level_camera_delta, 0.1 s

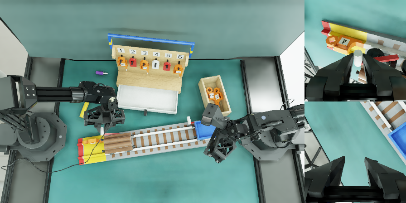R 204 833 123, -43 88 -18, 48 40 78, 32. L -188 955 213, -25 89 -38, 93 33 14, 13. Camera 1035, 1 94 33, 100 -1 0

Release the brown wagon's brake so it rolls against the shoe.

R500500500500500500501 L496496499500499500487
